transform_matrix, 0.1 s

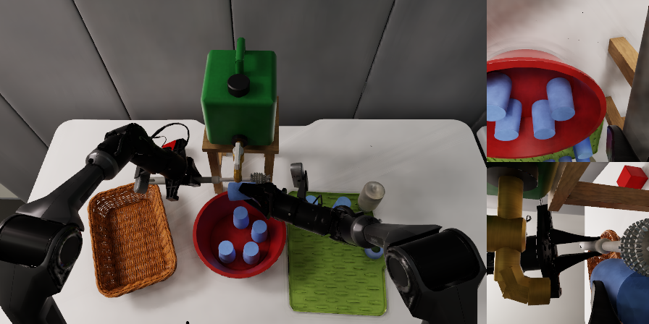R 359 1 193, 43 89 -19, -1 -20 -98, 37. L 402 129 166, 12 -45 -89, 99 -3 15, 15. Camera -6 -23 896, 54 4 -84, 5 -100 -2
right matrix: 0.904 -0.005 0.427 0.359 -0.419 -0.203 0.885 0.001 0.082 -0.979 -0.186 0.193; gripper: 0.037
left matrix: 0.097 0.988 0.117 0.402 0.894 -0.035 -0.447 0.129 -0.438 0.148 -0.887 0.166; gripper: 0.015

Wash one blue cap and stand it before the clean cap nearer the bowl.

right matrix: 0.904 -0.005 0.427 0.359 -0.419 -0.203 0.885 0.000 0.082 -0.979 -0.186 0.193; gripper: 0.000
left matrix: 0.103 0.985 0.135 0.403 0.893 -0.032 -0.449 0.140 -0.438 0.167 -0.883 0.168; gripper: 0.000
